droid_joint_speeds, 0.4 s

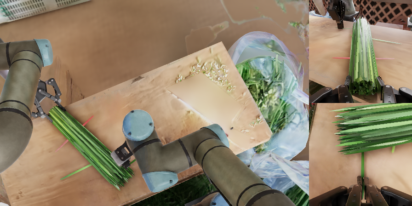R joints 91 -101 151 -140 -90 78, 266 -112 15, 0 0 -100, 97 25 0, 5. L joints 73 -45 80 -76 -124 -24, 490 86 16, -77 -34 -54, -40 92 0, 46. Camera -16 -32 1353, 30 -13 -95, -39 -92 0

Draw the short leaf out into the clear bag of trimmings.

[-0.15, -0.05, 0.01, 0.04, 0.00, -0.15, 0.95, 0.00, 0.00, 0.00, 0.00, 0.00, 0.00, 0.52]
